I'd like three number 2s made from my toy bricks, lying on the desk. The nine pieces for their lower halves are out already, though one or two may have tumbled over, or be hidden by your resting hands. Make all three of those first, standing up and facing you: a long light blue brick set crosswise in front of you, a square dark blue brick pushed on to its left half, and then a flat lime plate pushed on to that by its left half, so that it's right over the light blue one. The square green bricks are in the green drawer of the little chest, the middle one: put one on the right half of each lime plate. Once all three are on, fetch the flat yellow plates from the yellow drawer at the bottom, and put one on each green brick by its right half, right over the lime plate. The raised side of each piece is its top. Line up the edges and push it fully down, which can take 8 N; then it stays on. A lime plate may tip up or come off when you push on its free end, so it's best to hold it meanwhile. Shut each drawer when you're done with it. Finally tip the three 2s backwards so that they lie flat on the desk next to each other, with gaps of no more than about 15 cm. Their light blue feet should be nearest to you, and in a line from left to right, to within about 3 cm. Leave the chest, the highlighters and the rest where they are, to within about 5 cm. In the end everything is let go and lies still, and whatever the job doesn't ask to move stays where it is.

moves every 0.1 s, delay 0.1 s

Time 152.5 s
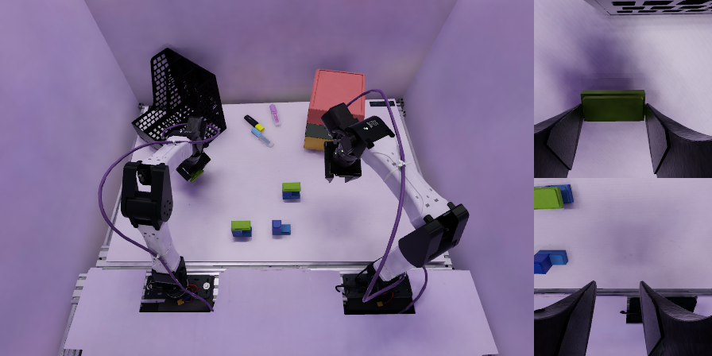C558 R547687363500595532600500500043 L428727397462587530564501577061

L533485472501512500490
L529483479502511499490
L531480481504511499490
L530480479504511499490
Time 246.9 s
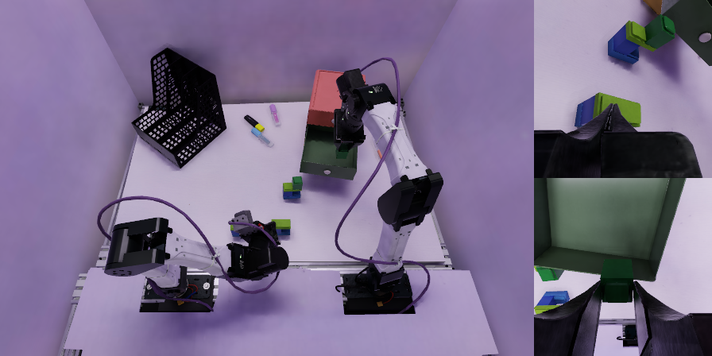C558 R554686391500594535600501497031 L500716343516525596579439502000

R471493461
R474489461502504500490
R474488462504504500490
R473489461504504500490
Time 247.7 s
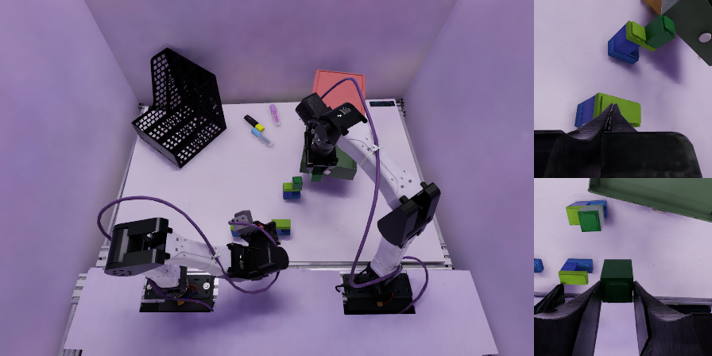C558 R531685370497595532600502503030 L500716343516525596579439502000

R476495464503506500490
R477501466504506500490
R480508467504506500490
R482513470504506500490
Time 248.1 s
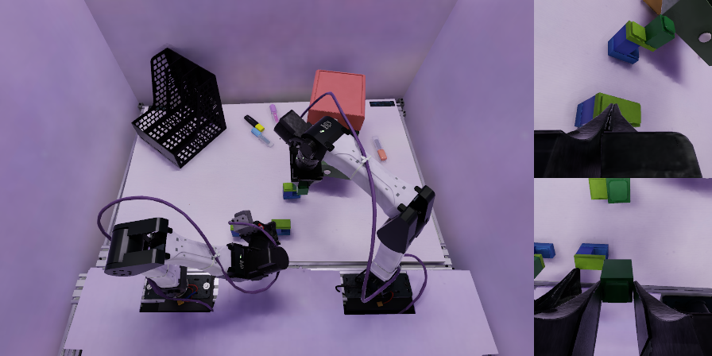C558 R521687359497595531600502504031 L500716343516525596579439502000

R481519476505506501490
R481523483506506503490
R485522488507506503490
R486521492507505504490
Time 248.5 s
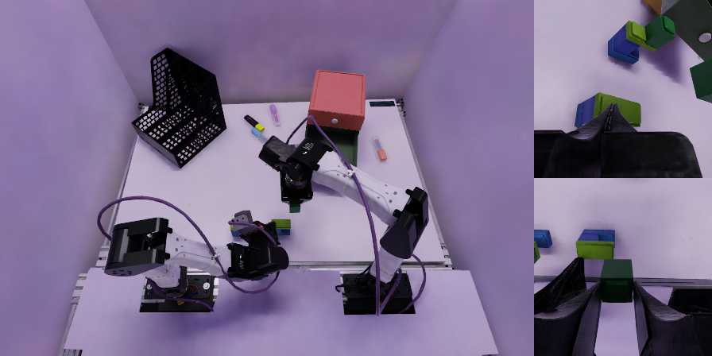C558 R516696349500596529600499504031 L500716343516525596579439502000

R486517495508504505490
R488515496508504505490
R490513498507504504490
R493509500507504504490
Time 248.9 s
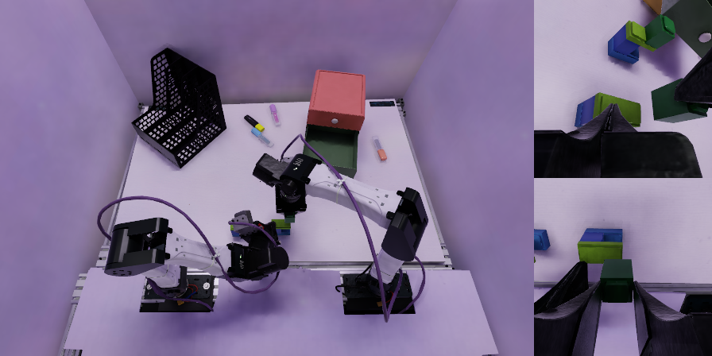C558 R512705345500595530600499503031 L500716343516525596579439502000

R495506502507503504490
R498505503506503503490
R498501502506502503490
R499500503506503503490
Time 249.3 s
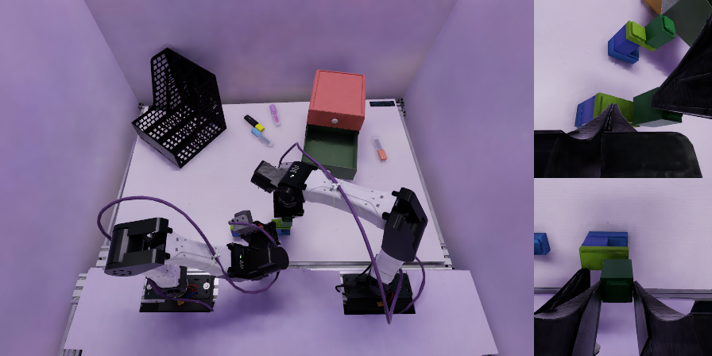C558 R511709345499595531600500502031 L500716343516525596579439502000

R500500502506502502490
R501502502505502502490
R501501502505502502490
R501498502505502502490
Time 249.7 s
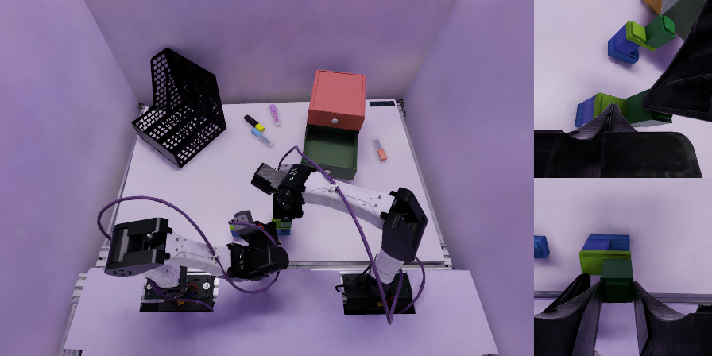C558 R510712345499595531600501502031 L500716343516525596579439502000

R501495502505502502490
R501493502505502502490
R502493501505502501490
R502493501505502501490
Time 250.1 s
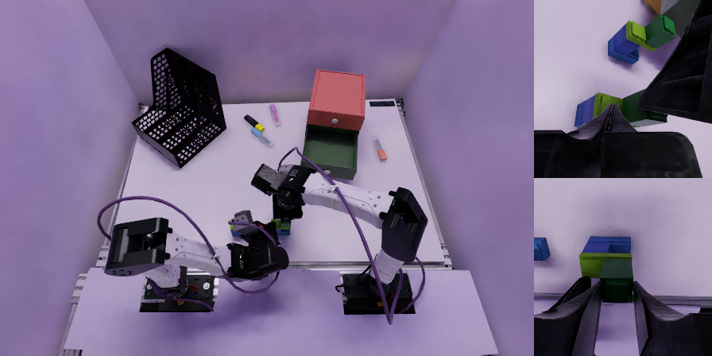C558 R510713345498595532600501502031 L500716343516525596579439502000

R502493501504502501490
R501495501503502501490
R501499501
hold
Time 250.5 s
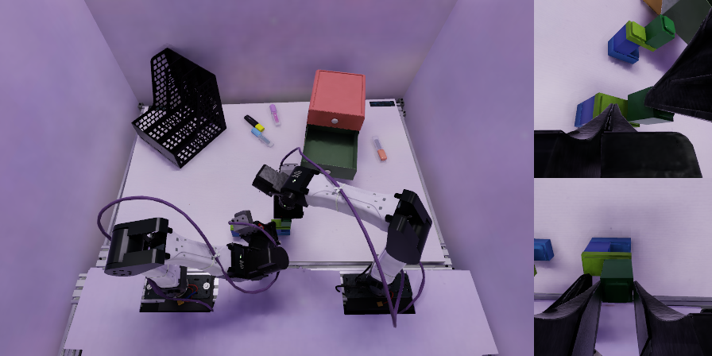C558 R510711345497593536600503501031 L500716343516525596579439502000

R500502500
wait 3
R499502499
R498503498499499499490
R498503498
R499503498
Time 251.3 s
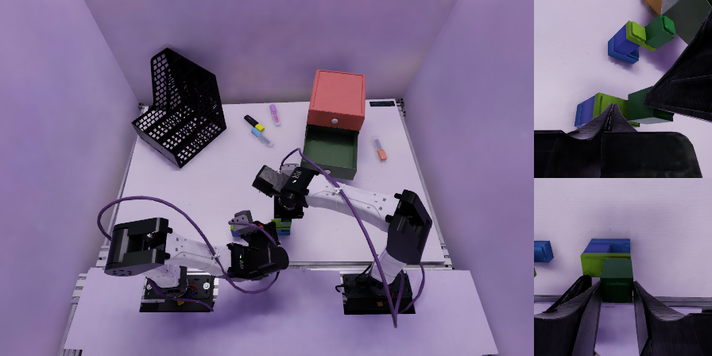C558 R510711345497593536600503500031 L500716343516525596579439502000

R499503499
R500503499
R500503499
R500503499
R500503499
R500503499
R500503499
R500503499
R500502500
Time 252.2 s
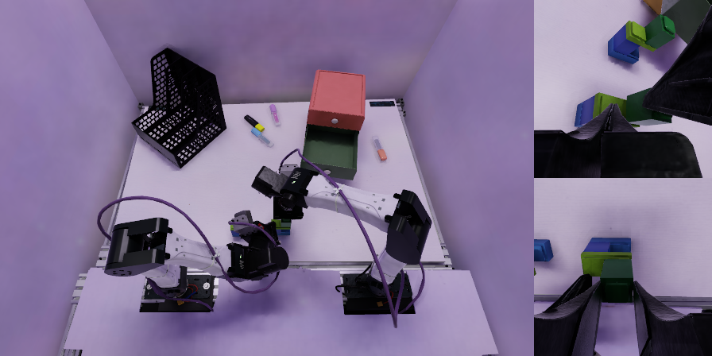C558 R510711345498593536600502501031 L500716343516525596579439502000

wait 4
R500501500
R500503500499500499490
R500505500 L500501499
R500507500498500498490 L500503498
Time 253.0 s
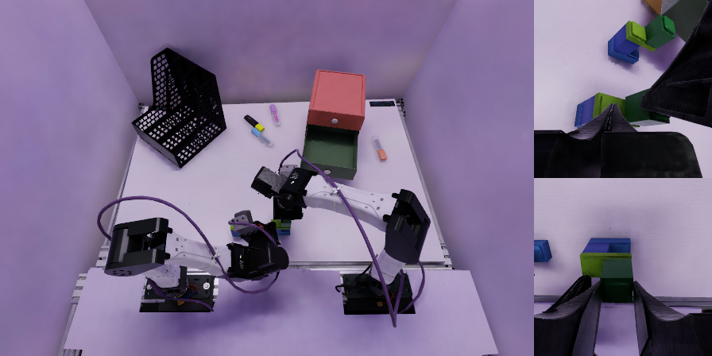C558 R510712345498593536600501501031 L500716343516525596579439503000

R500505499 L500504499
R500503499 L500505499
R499502499 L500507499
L500507499
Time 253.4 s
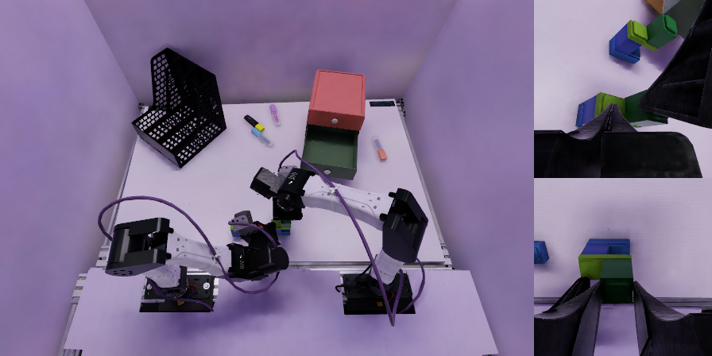C558 R510713345500594535600500501031 L499717343516525596579439503000

R502506497498500498490 L498516496498502504500
R505511495496500496490 L494526493495504510500
R509517491494500493490 L491533490493506514500
R513522488492500491490 L487541488491508519500
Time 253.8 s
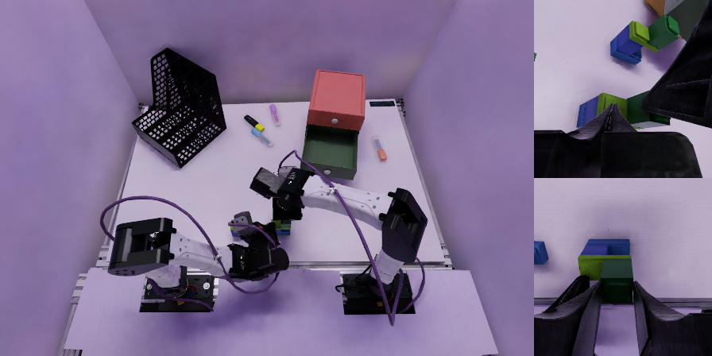C558 R510714345500594535600500501031 L499717344515524596578438503000

R513522488492499491490 L488540488491508518500
R513521488493500491490 L487539488491508518500
R512521489493500492490 L487538488491508519500
R512521489493500492490 L487539488491508519500
